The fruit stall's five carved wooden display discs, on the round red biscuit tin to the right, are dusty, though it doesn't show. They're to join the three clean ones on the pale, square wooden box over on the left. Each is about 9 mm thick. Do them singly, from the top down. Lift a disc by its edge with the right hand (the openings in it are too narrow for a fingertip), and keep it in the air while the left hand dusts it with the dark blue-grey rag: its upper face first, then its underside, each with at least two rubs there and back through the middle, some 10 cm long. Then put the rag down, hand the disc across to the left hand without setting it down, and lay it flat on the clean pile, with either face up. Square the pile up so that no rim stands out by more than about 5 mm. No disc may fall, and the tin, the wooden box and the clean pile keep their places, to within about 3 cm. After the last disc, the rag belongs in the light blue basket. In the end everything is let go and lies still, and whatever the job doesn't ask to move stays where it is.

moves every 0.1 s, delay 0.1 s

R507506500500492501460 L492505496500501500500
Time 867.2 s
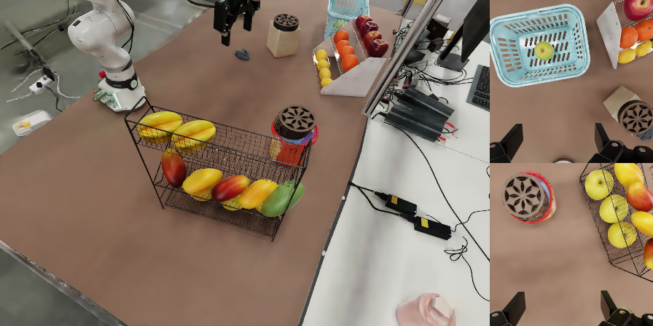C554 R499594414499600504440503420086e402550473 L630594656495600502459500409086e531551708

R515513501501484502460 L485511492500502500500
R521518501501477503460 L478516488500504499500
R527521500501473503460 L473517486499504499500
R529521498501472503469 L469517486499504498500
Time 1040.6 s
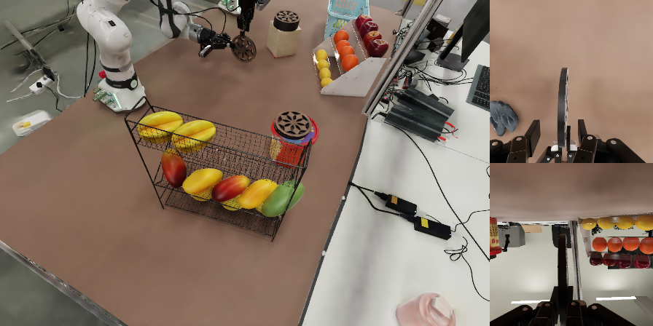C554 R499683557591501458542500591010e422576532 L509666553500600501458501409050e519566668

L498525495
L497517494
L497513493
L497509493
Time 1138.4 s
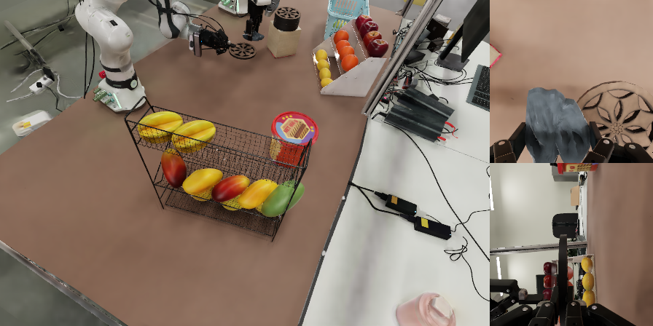C554 R497684555591504459496600501010e419574532 L520677567500600500459500409075e523561676

R504492506498501496490
R504492505498501496490
R504492505498501495490
R504492505498501496490
R503494505498501496490
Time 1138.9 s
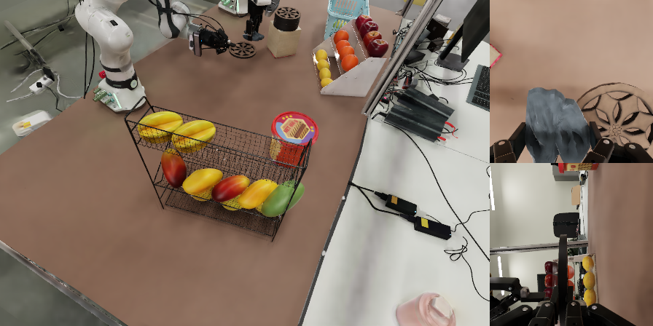C554 R498683556591502459498600500010e419575533 L520677567500600500459500409075e523561676

R503497503
R502499501
hold
hold
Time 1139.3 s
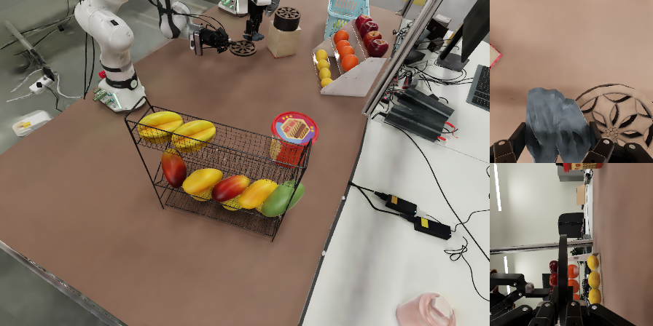C554 R498682557591499459501600499010e419576534 L520677567500600500459500409075e523561676

hold
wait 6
L499514500
L500529499
L500534499
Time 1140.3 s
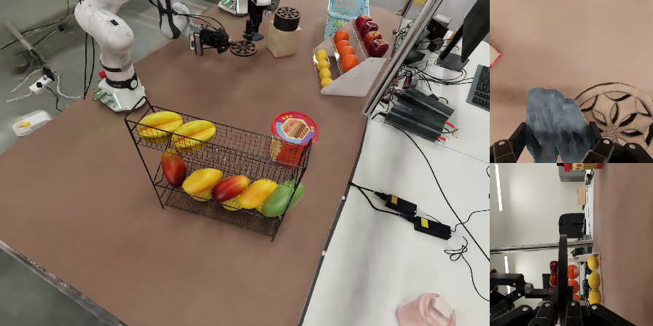C554 R499682557591499459501600499010e419576535 L520678567500600500459501409075e523562675

L493529484
L488520471
L483510458
R500497501 L479508450
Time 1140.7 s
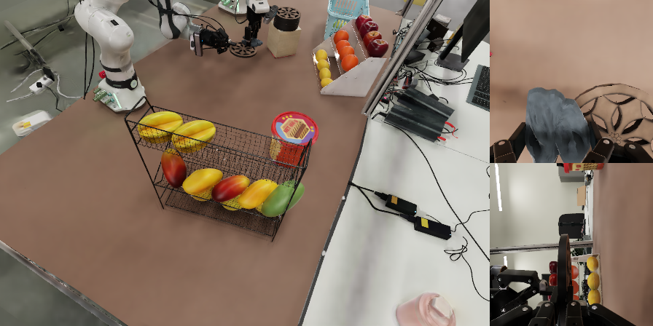C554 R498683556591499458500600498010e419576535 L517684562500600500458499409075e525566670

R500497501 L479508449
R500497501 L480509449
R500498501 L481510448
R500498500 L482510447
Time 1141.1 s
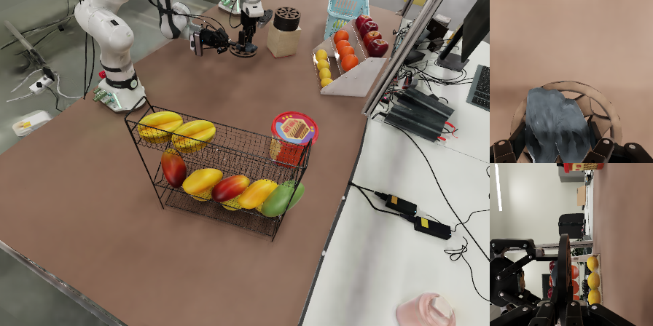C554 R498682556591499458500600499010e419576535 L511683549499600498457498410075e523573662

L482511447
L486512456
L498513483
L509513508
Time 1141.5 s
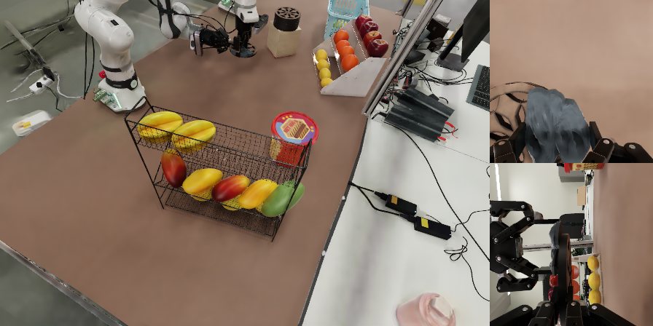C554 R498682557591499458501600499011e419576534 L505683538499600499457498410075e522581655

L519511528
L524509542
R500498499 L526508552
R501497498 L525507559
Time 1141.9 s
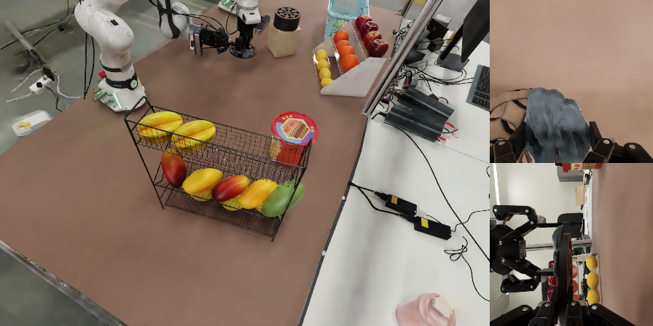C554 R498683557591500459500600499011e419576534 L511684543500600499459499409075e523578657

R501497498 L522507563
R501497498 L520507566
R501498498 L518507567
R501498498 L514507558
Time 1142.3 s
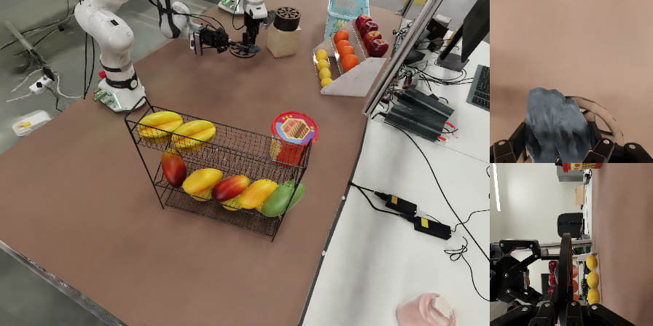C554 R498683557591500459500600499011e419576534 L518684555501600499459500409075e525570665

R501498498 L501507531
R500498498 L489507504
R500499498 L479508482
L474509468
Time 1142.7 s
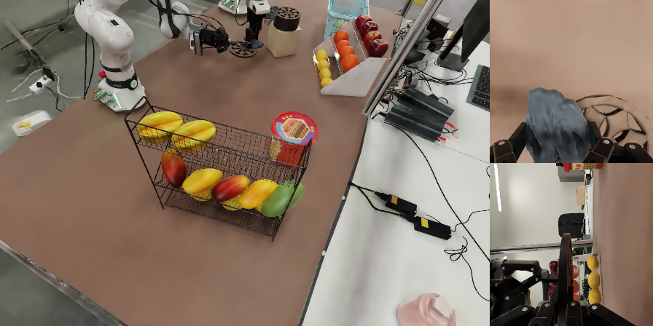C554 R498682556591499458501600499011e419576534 L519683560502600499459500409075e524567669

L472511458
R500502501 L474512453
R500502502 L478513450
R500502502 L480513448
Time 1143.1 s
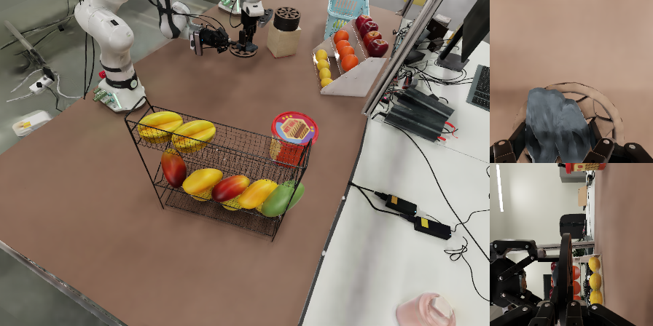C554 R498681556591498458501600498011e419576534 L511682549500600499458499409075e523573662

R500502502 L480513447
R500503502 L484514455
R500503502 L496514482
R500502502 L508514507
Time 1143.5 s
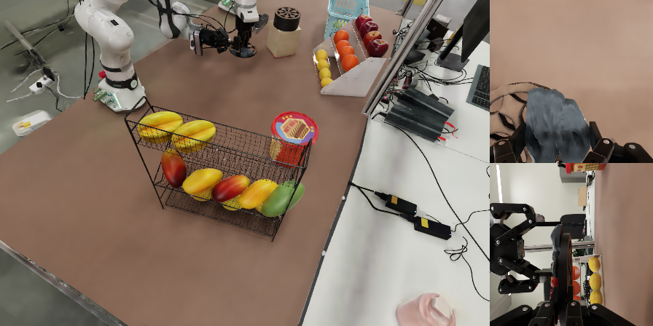C554 R498682556591499458501600499011e419576534 L506683538499600499458499409075e521580655

R500501502 L518513528
L523511541
L526510552
L525509560
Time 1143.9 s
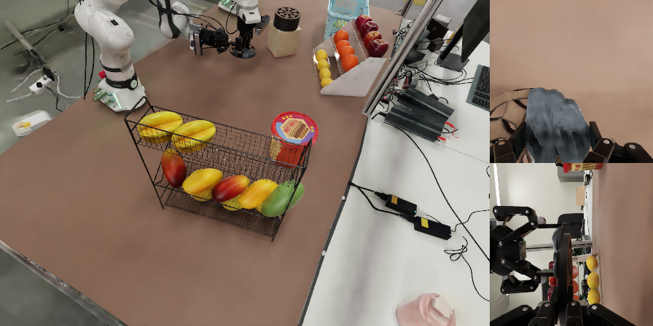C554 R498682557591500459500600499011e419576534 L511684542500600499459499409075e522578657

L522508564
R501498499 L520508566
R501498499 L518508567
R501499499 L514507558
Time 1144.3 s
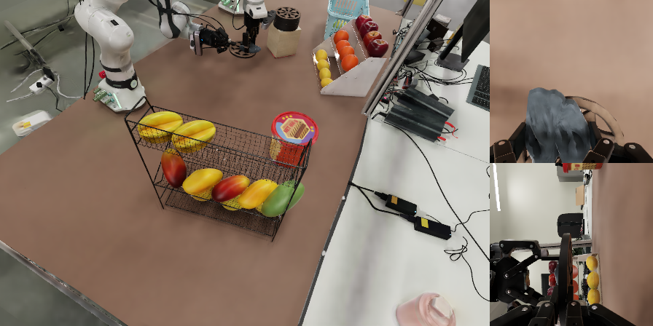C554 R498682557591500459500600499011e419576534 L518684555501600499459500409075e524570665

L501508531
L489508505
L479509483
L474510469
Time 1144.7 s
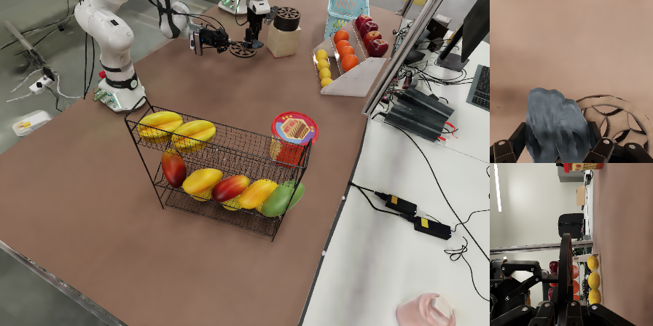C554 R498682557591499458501600499011e419576534 L519683560502600499459500409075e524567668

L472511458
R500502501 L474512453
R500503501 L477513450
R500503501 L479513448
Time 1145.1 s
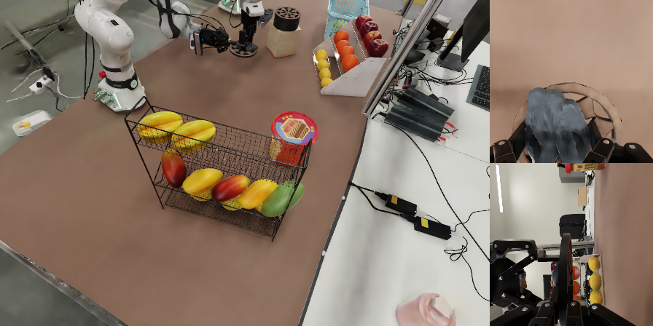C554 R498681556591499458501600499011e419576534 L511682549500600498458499409075e522573662

R500503501 L480513447
R500503501 L484513455
R500503501521499492490 L490500468
R500502502542499482490 L496486480
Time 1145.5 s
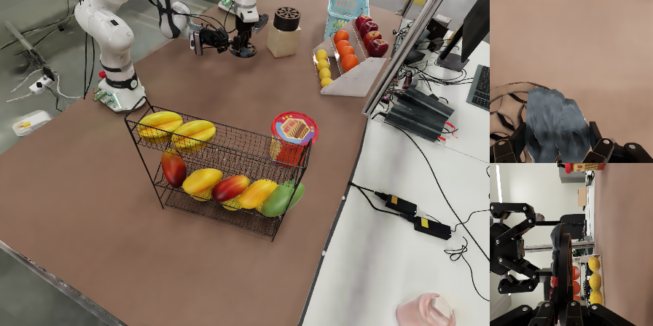C554 R498681556591498458503600502011e419576534 L505682538499600499458499409075e520581654

R500502501558499475490 L499471486
R499504501565499472490 L501458489
R499505500548499480490 L499466492
R499505500550499479490 L497465495
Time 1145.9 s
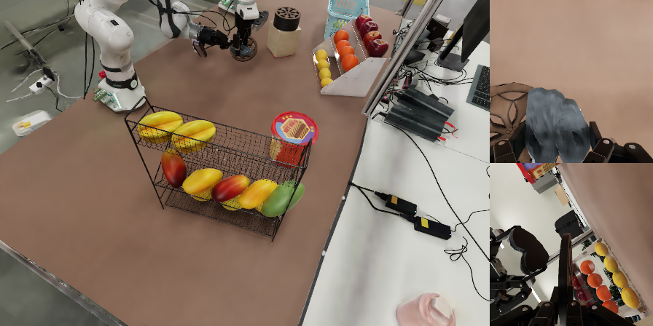C554 R499681557591498458524584549011e419576534 L506675534500600499459499409075e519583652

R499505500555499477490 L495465497
R498506500564499473490 L495469499
R498506500569499471490 L495472500
R498506500570499470490 L494484501
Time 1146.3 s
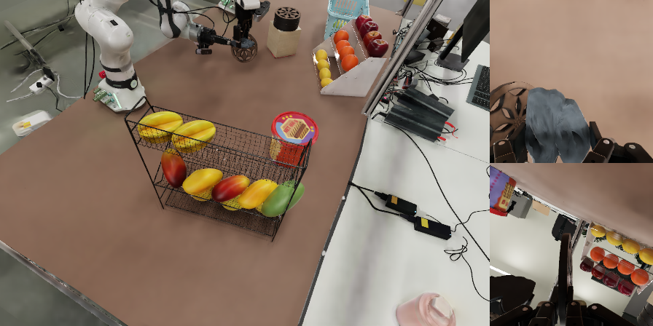C554 R499681557591499458541529587010e420575534 L506665533501600499459500409075e517583653

R498506499571499469490 L494494501
R498506499572499469490 L494508503
R498507499572499469490 L494517504
R498507499567499471490 L495525505
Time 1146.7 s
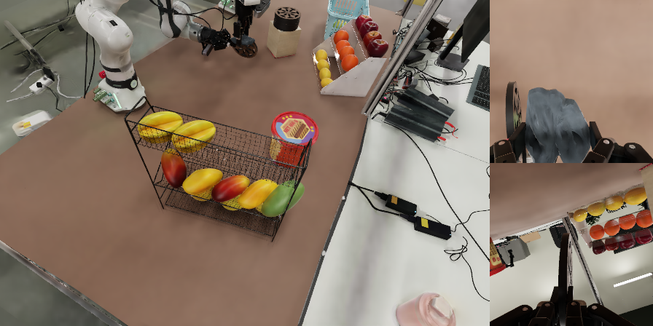C554 R499681557591499458537453580010e420575533 L506664533502600499459500409075e517583653

R498508499559499475490 L496529505
R498508499549499479490 L497528503
R497508499536499486490 L499522502
R497509499530499488490 L500518501
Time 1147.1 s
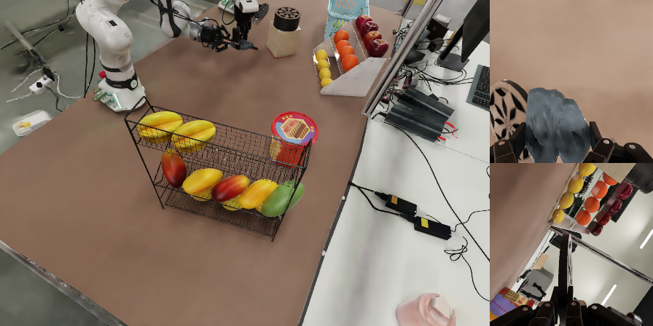C554 R499680558591499458519412544010e421575533 L506671535501600501458502409075e517584652

R497509499526499490490 L500514500
R497509499525499490490 L500513499
R497509499524499491490 L499514499
R497510499523499491490 L499515499
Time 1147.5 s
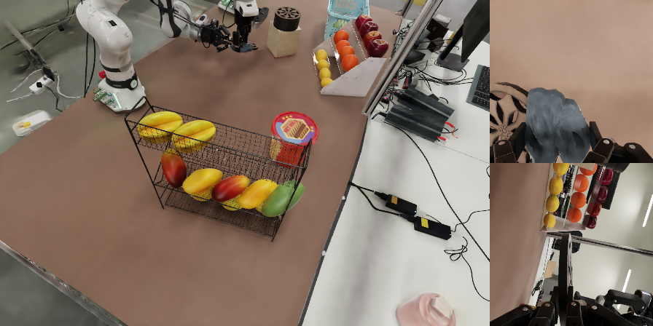C554 R499680558591499458510403524010e421575532 L506674535501600501458502409075e518584652

R497510499523499492490 L499515499
R497510499518499494490 L499513499
R497510499512499497490 L500510499
R497510498506499499490 L500507499
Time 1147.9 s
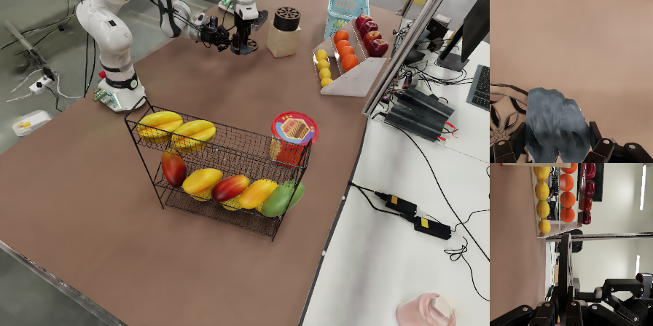C554 R499680558591499458501400503010e421575532 L506677535501600501458502409075e518584652

R497510498504499500490 L500505498
R497510498 L500504498
R497510498 L500504498
R498509499 L499504499
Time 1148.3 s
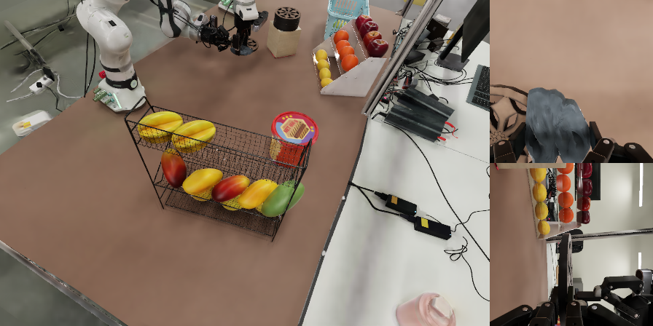C554 R499680558591499459500400501010e422576532 L506677534501600500458501409075e518585651

R499507499 L498503501
R499504500 L498501501
L498499502
L499497501
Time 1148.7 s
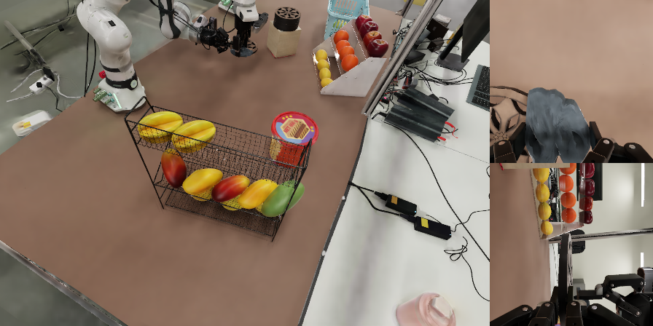C554 R499682557591500459500400500010e422576532 L506679534500600500459500409075e518585651

L499497501
L500497501
L500498501
L500498502
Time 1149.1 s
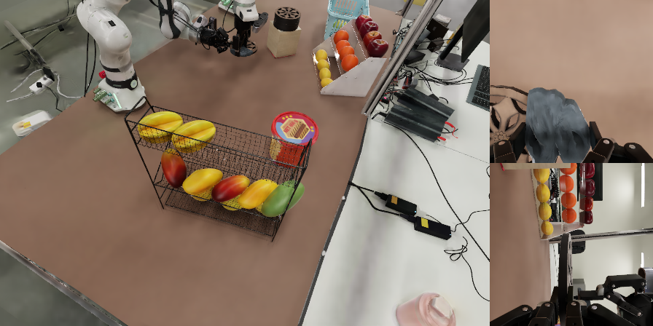C554 R499682557591500459500400500010e422576532 L506678534500600499459500409075e518584652

hold
hold
hold
hold
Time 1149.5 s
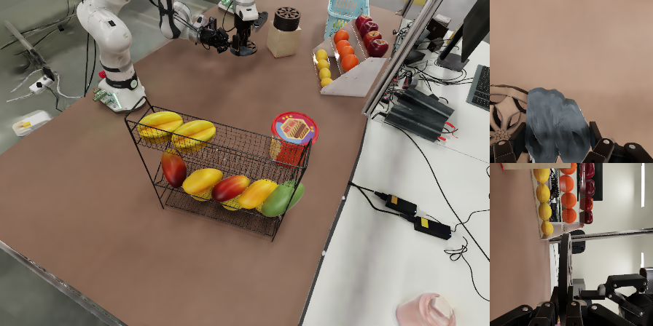C554 R499682557591500459500400500010e422576532 L506678535500600500459500409075e518584652

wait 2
L501515504
L502529508
L502531508
L508523519
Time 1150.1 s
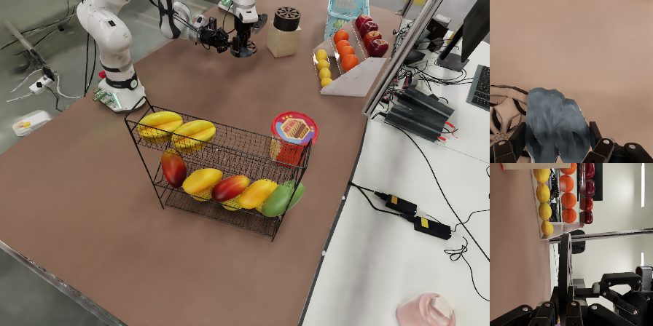C554 R498682557591501459501400500011e422576532 L506683536501600500459501409075e518583653

R501498500 L513513529
R501496499 L519507541
R502495498 L522505551
R502494498 L522505556
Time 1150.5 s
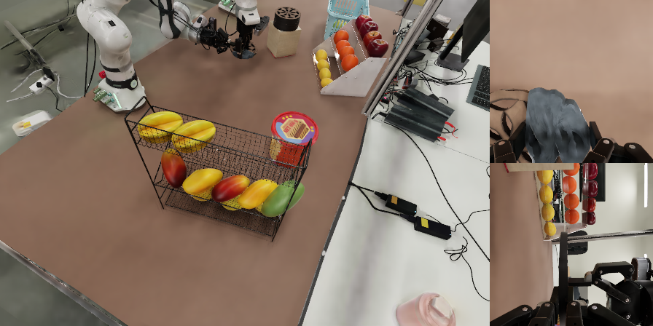C554 R498683558591502460502400499011e422576532 L510685543501600499461499408075e520578657

R502495498 L520505558
R501495498 L517506558501503501490
R501495499 L516506558501504501490
R501495499 L515506557501504501490
